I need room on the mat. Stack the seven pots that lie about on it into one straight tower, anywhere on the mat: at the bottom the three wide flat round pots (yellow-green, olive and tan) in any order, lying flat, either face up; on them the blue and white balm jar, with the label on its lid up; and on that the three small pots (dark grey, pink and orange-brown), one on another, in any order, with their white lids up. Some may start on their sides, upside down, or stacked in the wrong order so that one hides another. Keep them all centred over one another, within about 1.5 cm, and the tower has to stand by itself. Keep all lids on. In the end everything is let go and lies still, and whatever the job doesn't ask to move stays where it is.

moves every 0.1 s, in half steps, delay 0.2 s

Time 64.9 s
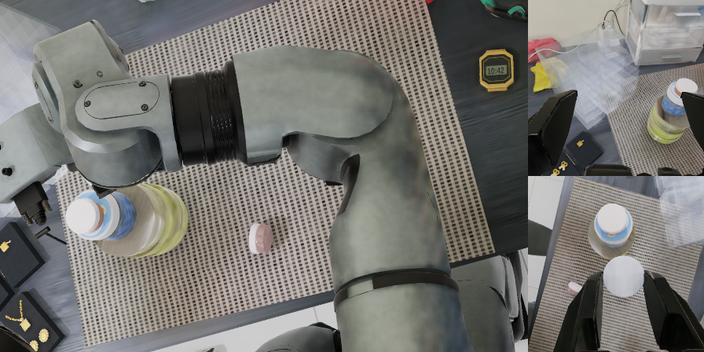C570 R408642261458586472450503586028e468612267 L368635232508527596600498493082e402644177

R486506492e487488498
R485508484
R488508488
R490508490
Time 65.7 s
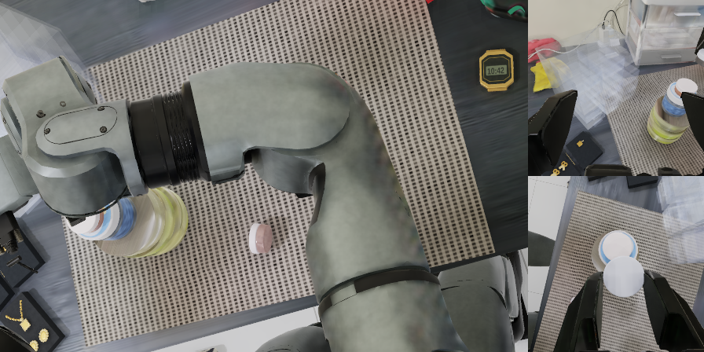C570 R402643255457586472450503586028e462611265 L368635232508527596600498493082e402644177

R488510492
R489514496
R487518494
R489516494
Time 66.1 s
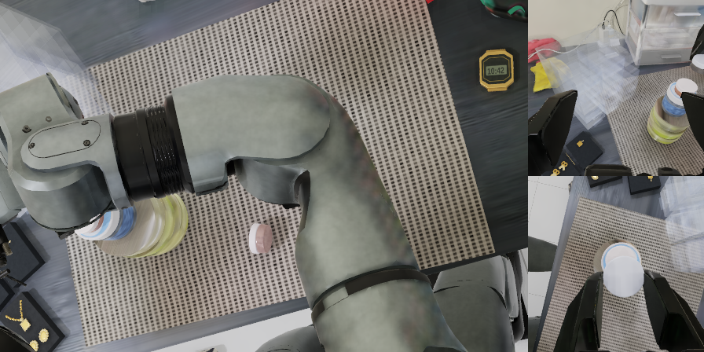C570 R399644253458586471450504586028e459611263 L368635232508527596600498493082e402644177

R494520499
R498524500
R498522498
R500518500
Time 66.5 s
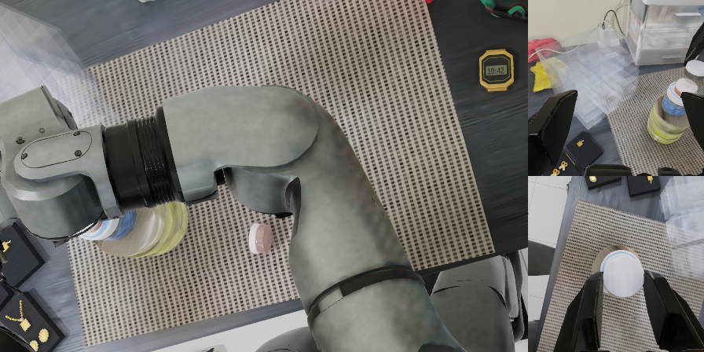C570 R397646251458586472450504587028e457612262 L368635232508527596600498493082e402644177

R502518502
R502518502
R502516502
R502512502502500498524
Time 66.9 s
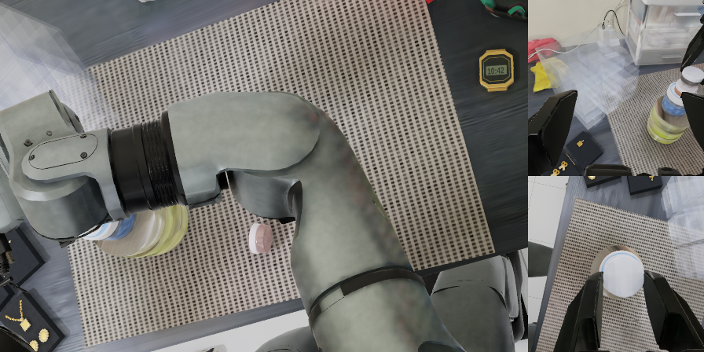C570 R396648251458586472451504587028e457614261 L368635232508527596600498493082e402644177

R502508500502500498524
R502506500502500498516
R502506502
R502506502
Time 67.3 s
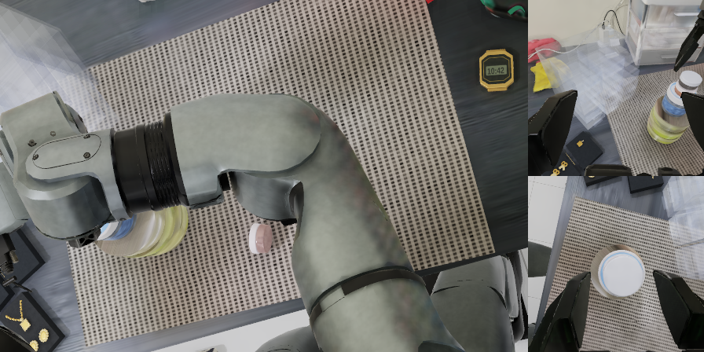C570 R396649251458586472451504587050e457615261 L368635232508527596600498493082e402644177

R502504502
hold
R504490501
R507478503
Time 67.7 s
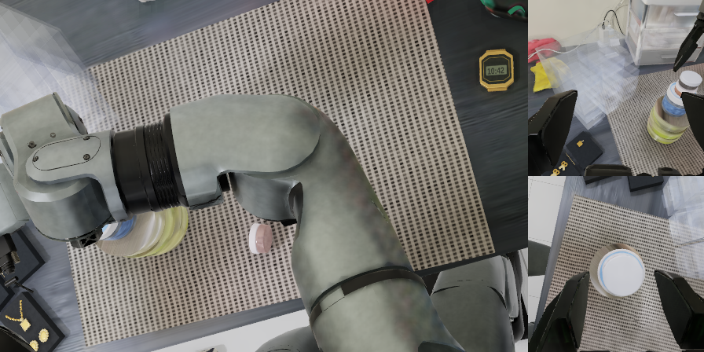C570 R397650252458587473451503587051e457614261 L368635232508527596600498493082e402644177

R518462507
R524452508
R517464503
R505480495
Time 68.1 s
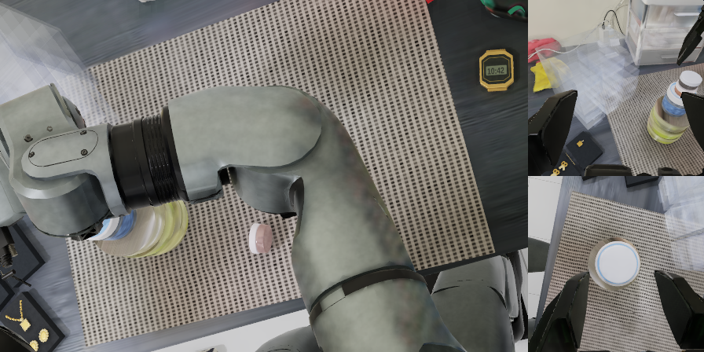C570 R399647254459588475452503588051e458613262 L368635232508527596600498493082e402644177

R501490492
R499492494
R499492494
R499492496
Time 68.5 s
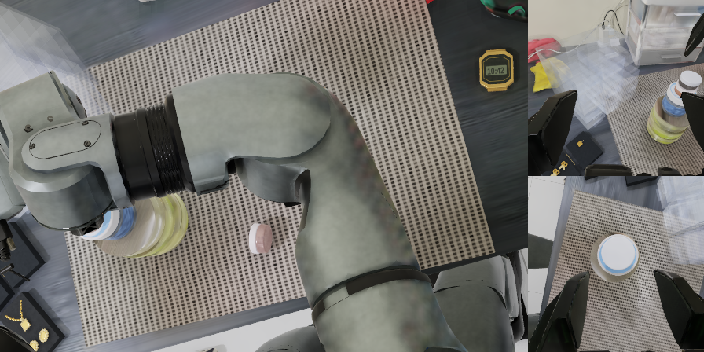C570 R400644254459587474452503588051e459611264 L368635232508527596600498493082e402644177

R499494496
R500496498
hold
hold
